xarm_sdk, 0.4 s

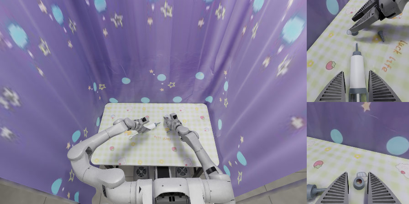R 656 -62 58, 79 27 -56, 32 -95 0, 50. L 558 113 72, 41 -38 -83, -86 -45 -23, 62. Camera -117 48 1255, 62 1 -78, -2 -100 -3
right.set_servo_cartesian([655.7, -61.6, 58.2, -179.8, -56.2, 18.7])
right.set_gripper_position(356)
left.set_servo_cartesian([558.3, 113.4, 72.3, -164.6, -31.1, -70.7])
left.set_gripper_position(439)

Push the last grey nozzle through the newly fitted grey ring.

right.set_servo_cartesian([655.8, -61.4, 58.2, -179.7, -56.2, 18.6])
right.set_gripper_position(366)
left.set_servo_cartesian([555.7, 117.0, 93.2, -164.5, -31.2, -70.8])
left.set_gripper_position(443)
